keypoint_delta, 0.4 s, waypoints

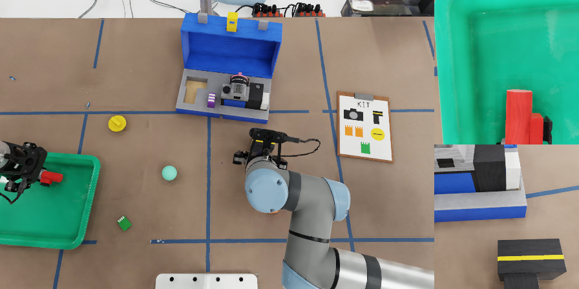R 121 775 256, 10 85 51, 98 -1 -18, 56. L -518 795 204, -1 100 1, -17 0 -99, 33. Camera 821, 0 94 35, 100 0 0

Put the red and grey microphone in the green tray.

R499502501504500500496500502 L500500500505500527495500473
